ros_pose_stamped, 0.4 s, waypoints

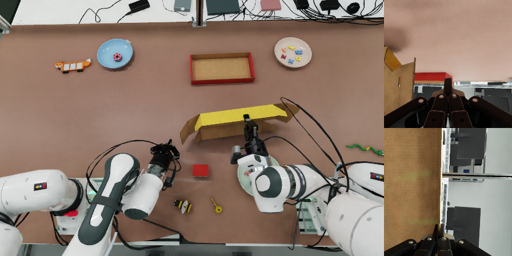R 289 -180 189, 98 12 -15, 15 4 99, 4. L 218 140 86, 79 -20 -57, 22 97 -3, 0. Camera -12 26 938, 33 2 -94, -1 -100 -2
right_pose: {position: {x: 0.2895, y: -0.1803, z: 0.1886}, orientation: {x: 0.498, y: 0.571, z: 0.483, w: 0.439}}
right_gripper: {position: 0.0039}
left_pose: {position: {x: 0.2176, y: 0.1396, z: 0.0858}, orientation: {x: 0.092, y: 0.882, z: -0.065, w: 0.457}}
left_gripper: {position: 0.0000}

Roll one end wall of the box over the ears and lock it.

right_pose: {position: {x: 0.2847, y: -0.1816, z: 0.1832}, orientation: {x: 0.506, y: 0.575, z: 0.479, w: 0.429}}
right_gripper: {position: 0.0000}
left_pose: {position: {x: 0.2175, y: 0.1401, z: 0.0854}, orientation: {x: 0.093, y: 0.883, z: -0.065, w: 0.456}}
left_gripper: {position: 0.0001}
